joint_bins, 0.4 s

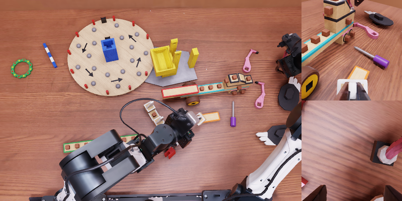R joints -30 133 113 -57 -11 -55, 448 -481 75, 28 5 -96, 42 -90 7, 53. L joints -56 116 35 65 2 -5, 255 -141 89, 50 -82 -26, -84 -54 9, 5. Camera 48 24 895, 32 -2 -95, -3 -100 1

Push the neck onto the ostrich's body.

120 139 133 140 112 145 149 128 128 128 128 128 128 0
